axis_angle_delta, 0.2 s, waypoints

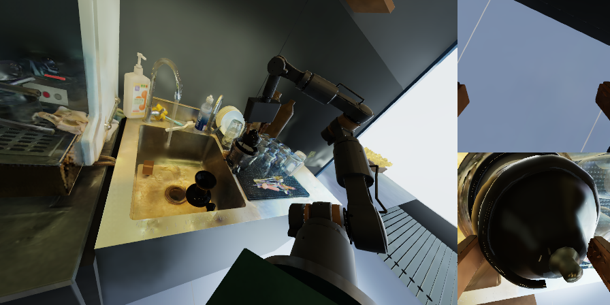R 470 -671 218, -10 -20 -98, -47 -86 22, 58. L 394 423 -442, 44 1 -90, -3 -100 -3, 72. Base. Head -55 45. Camera 252 -35 457, 34 -78 -52, -71 -58 41

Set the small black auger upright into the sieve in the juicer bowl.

right position: 0.1 0.1 -1.1; rotation: 0.16 -0.97 0.16 0.2; gripper: 1.7
left rotation: 0.24 -0.66 0.71 0.1
base: 0.0 0.0 0.0
head: 0.1 0.0
